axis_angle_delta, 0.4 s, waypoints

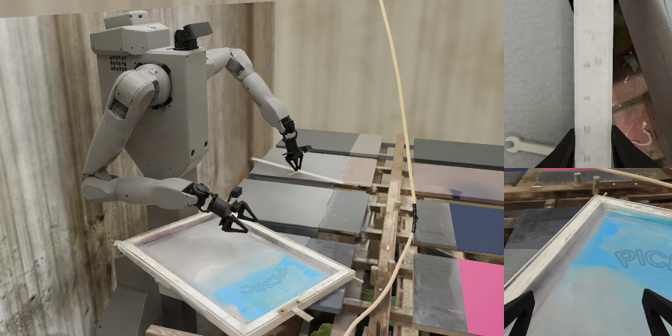R 445 -242 115, 92 0 -38, 0 -100 -2, 89. L 399 553 45, 32 -10 -94, -31 -95 -1, 29. Camera 980 -1645 873, -33 88 -34, 94 35 0

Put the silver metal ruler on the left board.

left position: 4.4 12.6 -0.1; rotation: 0.07 -0.06 -1.00 8.3; gripper: 0.0
